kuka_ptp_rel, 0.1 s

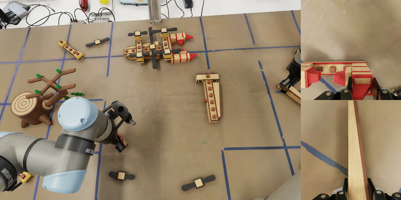R joints 63 -60 101 -126 -100 121, 557 -559 17, -17 -11 -98, -53 85 -1, 30. L joints -103 -84 -133 -50 88 35, 340 146 107, 4 -6 -100, -74 -67 1, 31. Camera 181 -18 786, 41 5 -91, -2 -100 -7

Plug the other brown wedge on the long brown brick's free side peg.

R: GRIP(0.3)
L: PTP_REL {A1 -0.02, A2 -0.05, A3 0.21, A4 -0.18, A5 0.00, A6 -0.02}
L: GRIP(0.3)
